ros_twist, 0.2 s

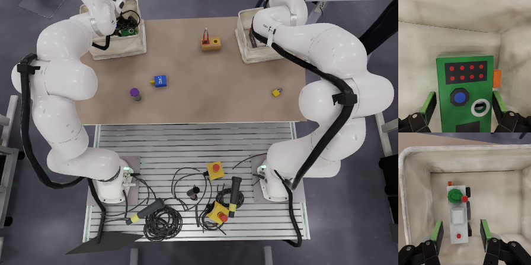R 644 -327 146, 29 3 -96, 16 -99 2, 61. L 695 341 44, 22 -16 -96, 22 -95 21, 82. Camera -141 -26 1069, 28 0 -96, -1 -100 -1

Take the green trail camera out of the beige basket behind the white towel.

right_twist: {linear: {x: -0.091, y: -0.014, z: 0.135}, angular: {x: -0.26, y: -0.17, z: -0.65}}
right_gripper: {position: 0.048}
left_twist: {linear: {x: -0.005, y: 0.020, z: -0.011}, angular: {x: 0.30, y: 0.08, z: 0.02}}
left_gripper: {position: 0.082}
